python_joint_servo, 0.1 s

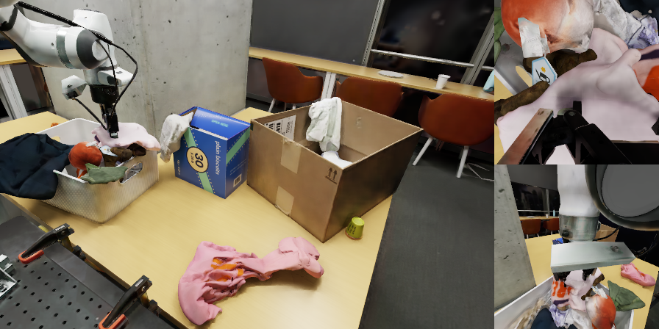R joints 24 41 4 -90 -4 130 56, 617 320 203, -3 -1 -100, 45 89 -2, 63. Camera 169 -445 612, 73 43 -52, 54 -84 7
arm.servo_j([0.420, 0.722, 0.067, -1.573, -0.065, 2.267, 0.978])
arm.gripper.move(0.063)

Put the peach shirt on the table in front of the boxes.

arm.servo_j([0.422, 0.734, 0.065, -1.569, -0.066, 2.281, 0.980])
arm.gripper.move(0.062)
